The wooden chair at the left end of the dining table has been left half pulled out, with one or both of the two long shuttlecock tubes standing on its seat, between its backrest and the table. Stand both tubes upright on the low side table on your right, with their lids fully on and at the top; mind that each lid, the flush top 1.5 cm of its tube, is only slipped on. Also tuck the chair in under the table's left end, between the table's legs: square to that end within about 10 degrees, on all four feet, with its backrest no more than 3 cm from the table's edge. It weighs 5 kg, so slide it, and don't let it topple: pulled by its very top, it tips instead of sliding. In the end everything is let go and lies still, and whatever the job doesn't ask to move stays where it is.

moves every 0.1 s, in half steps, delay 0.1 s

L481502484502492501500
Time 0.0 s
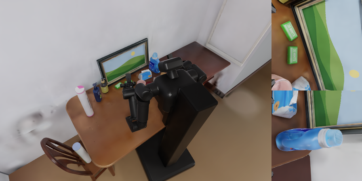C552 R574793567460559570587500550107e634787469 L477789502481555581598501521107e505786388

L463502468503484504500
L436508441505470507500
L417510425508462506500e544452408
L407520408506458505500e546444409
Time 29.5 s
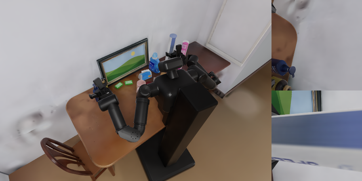C552 R589756579462525589592499539066e667767475 L410749440427548549556500583107e493739346

R608560543498528499490 L438572406500454496500
R603574536497526501490 L446574403500456496500
R599580534497526501490 L449574401500456496500
R594594527497524501490 L457574398501456494500e531548518
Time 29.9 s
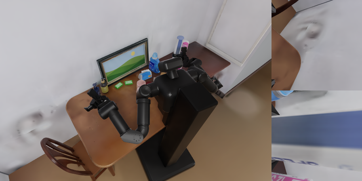C552 R611770588480525595598500520066e667770466 L397763418416550521525500597107e500746347

R585596523498522499490e477524461 L463574396502458496500e530548520
R583604517496520500490e472528468 L471572393502460496500
R582600519497520501490 L478576388501462494500
R578594519498520499490 L486572385501466494500
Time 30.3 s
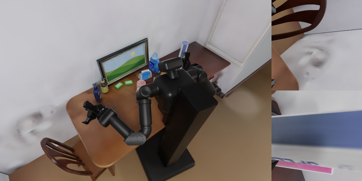C552 R627786592493526596600500507066e663773460 L391775398414551499498499600107e506753350

R568586516497518501490 L493572385502466496500
R549558514499512502490 L503570383502468496500
R533540510500508500490 L510570386503472495500
R515518505 L510568382500472496500e522498500
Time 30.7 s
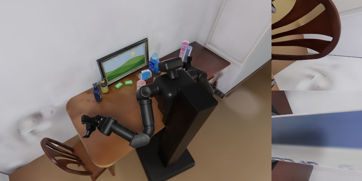C552 R639801595504527596600500496066e659777459 L390789374418554479475499597107e512757352

R504506502 L512568383501470494500e514496498
L514568379501472494500
L514568379500472496500
L514564388500472496500
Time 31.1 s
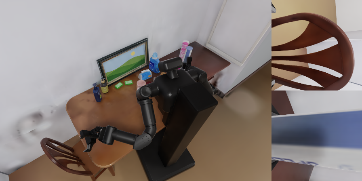C552 R641803595505527596600500495066e659777459 L392803349426556463455499590107e515758352

L510560400502476496500
L507544425501482498500e486496497
L504528448501488498500e486490493
L503514477
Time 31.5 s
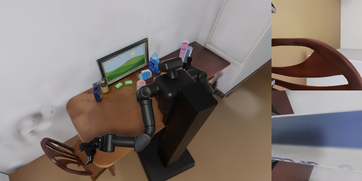C552 R640803595505527596600500495066e659777459 L394813330433558453442499581107e514760353

L504504493
L499500502
hold
R500518500 L487516491500500500460
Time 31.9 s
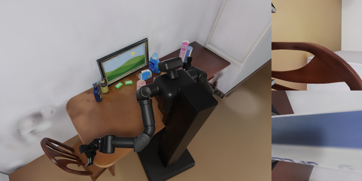C552 R640803596505526596600500495066e658777459 L394814328435558452441500581107e512759353

R501534498 L471532481500500500460
R498544495 L456552471500498500467
R499538497499502502490 L448562465500498500487
R498522499 L454556468
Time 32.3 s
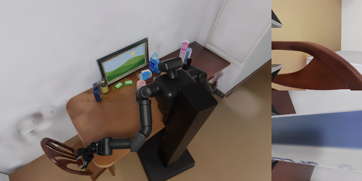C552 R641808595505526596600500495066e657778459 L387822323434558452441500581067e505761355

R498510499 L462548469
R500502500500500500540 L463540472
R500502500500500500540 L463538475
R498502499500500500536 L469532478
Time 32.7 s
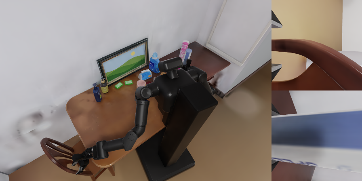C552 R641810596506526596600500494080e656779459 L379831317434558452441500581066e492763360

R499504497500500500517 L475530478
R499498479 L486518488501500498460
R499494462 L496506498501500498460
R499484435 L500502500500500500460
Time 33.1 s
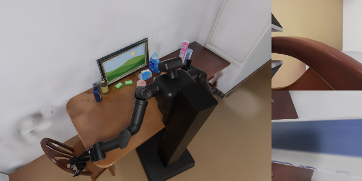C552 R640809593505525597600500495107e657778456 L374835314435559452441500580045e483763364

R497480413 L500502500500500500464
R497480409 L499502502500500500469
R498480411 L500502500500500500469
R498484432 L500502500500500500469
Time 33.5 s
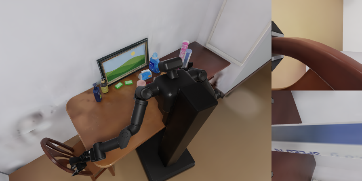C552 R639805577505525597600500495107e660775443 L374835314435559452440500580032e483763364

R499490453
R501494476
R502498492
hold
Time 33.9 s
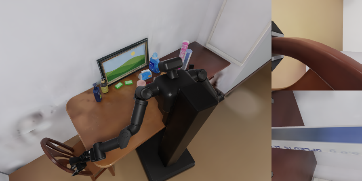C552 R639804569505526596600500495107e661771435 L374835314435559452440500580032e483764364

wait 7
L498502508
L496504516
L494504521
L492506525
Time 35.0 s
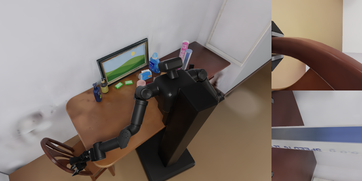C552 R639803569505526597600500494107e661771435 L375835314436558450439501579032e483764364

L488506532
L486506540503506499490
L483506547504510500490
L480508553504512500490
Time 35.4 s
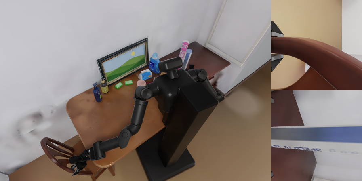C552 R639803569505526597600500494107e661771435 L374835315436558449439502579032e483764364

L482508554504510500490
L484508554504510500490
L483508556504512500490
L483508556504512500490
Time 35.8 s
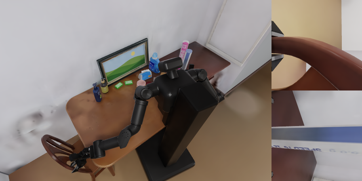C552 R639803569505526597600500494107e661771435 L373835320434558451442502581032e484765365

L484506554504510500490
L486508554504510500490
L487508556504510500490
L487506556504512500490
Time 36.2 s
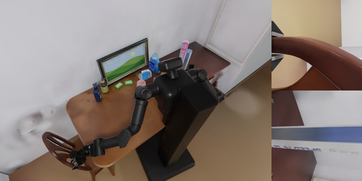C552 R639803569505526597600500494107e661771435 L371835325433557454444502583032e484765365

L486508558504512500490
L487508556504512500490
L490508555504510500490
L492506556505510498490
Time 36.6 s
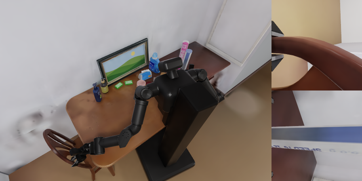C552 R639803569505526597600500494107e661771435 L370835331431557456448502585032e485766365

L491508558505512498490
L491506558504512500490
L493506555504512500490
L494508555504512500490
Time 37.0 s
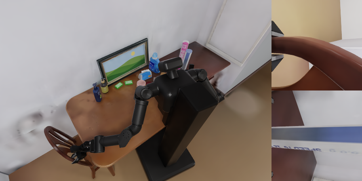C552 R639803569505526597600500494107e661771435 L370835336429558459451501587032e486766365

L494506555503512499490
L495506558503512499490
L496508556505512498490
L496508556505510498490
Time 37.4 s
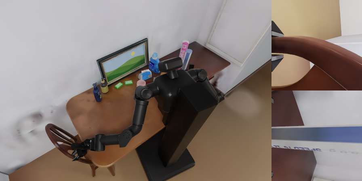C552 R639803569505526597600500494107e661771435 L369835342428557462454501589032e487767365

L497506555503510499490
L498506557503512499490
L499508560503512499490
L500500500500500500490
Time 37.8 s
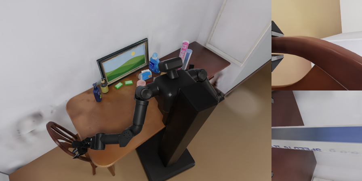C552 R639803569505526597600500494107e661771435 L370835346427558463456501590033e488767365

L500500500
L497500496
hold
hold
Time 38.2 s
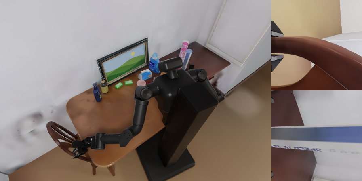C552 R639803569505526597600500494107e661771435 L370835346427558463456501590033e488768365

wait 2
L497500505
L496502512
L494502517
L494504521
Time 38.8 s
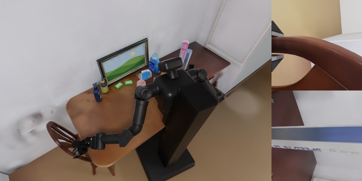C552 R639803569505526597600500494107e661771435 L369835346427558462455502589033e488768365

L495504529500506500490
L495504536500506500490
L498504544503508499490
L499506551503508499490
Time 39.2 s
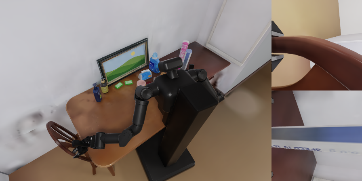C552 R639803569505526597600500494107e661771435 L369835346427557461454503589033e488768366

L500508554503508499490
L501510556503510499490
L504510558505510498490
L506512559505510498490
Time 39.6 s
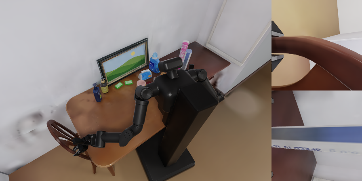C552 R639803569505526597600500494107e661771435 L370834350426556462456503590033e489769366

L504512558504510497490
L504510558504508497490
L504510558504510497490
L506510559504510497490
